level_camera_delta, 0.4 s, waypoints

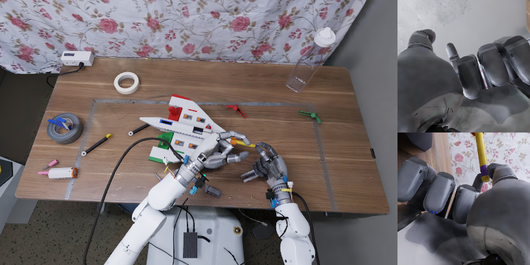R 223 782 320, -71 -37 60, -22 -69 -69, 9, tips -33 -158 228, -32 -174 230, -13 -144 135, 8 -147 132, 28 -154 129. L 141 612 243, 97 -15 -21, 24 17 96, 23, tips -59 149 224, -58 181 224, -25 147 126, -5 154 128, 13 161 121. Camera 947, 1 90 43, 100 -1 0

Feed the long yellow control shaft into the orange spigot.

R485500503499499500491t500500500i500501500r500500500 L499500500500501500502t500500500i500499500
